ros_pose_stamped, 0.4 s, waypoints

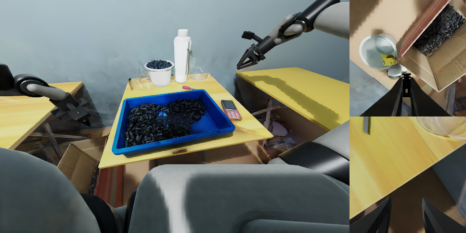R 608 -276 628, 22 52 -82, 92 -40 0, 37. L 347 451 481, -2 -5 -100, -84 54 -1, 9. Base. Camera 63 60 806, 70 0 -71, 0 -100 0
right_pose: {position: {x: 0.6081, y: -0.2761, z: 0.6283}, orientation: {x: -0.799, y: -0.523, z: -0.248, w: 0.165}}
right_gripper: {position: 0.0367}
left_pose: {position: {x: 0.3465, y: 0.4506, z: 0.4811}, orientation: {x: 0.478, y: -0.878, z: 0.018, w: 0.023}}
left_gripper: {position: 0.0087}
base: {forward: 0.0000, left: 0.0000, turn_left: 0.000}

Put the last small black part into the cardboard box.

right_pose: {position: {x: 0.6081, y: -0.2759, z: 0.6283}, orientation: {x: -0.799, y: -0.523, z: -0.248, w: 0.166}}
right_gripper: {position: 0.0381}
left_pose: {position: {x: 0.2761, y: 0.5299, z: 0.3741}, orientation: {x: 0.446, y: -0.891, z: -0.038, w: -0.078}}
left_gripper: {position: 0.0000}
